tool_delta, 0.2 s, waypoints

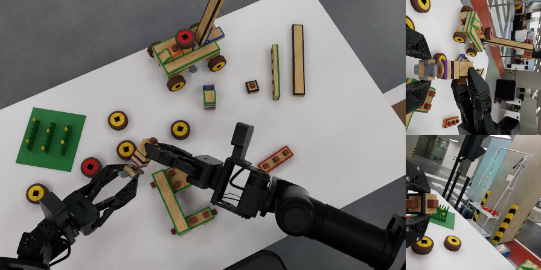R -117 850 249, -87 21 45, 37 88 30, 31. L -165 884 197, 66 30 69, 74 -9 -67, 31. Camera 1004, 0 95 31, 100 0 0

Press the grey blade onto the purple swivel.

R500500500500500500469 L500499502500500500469
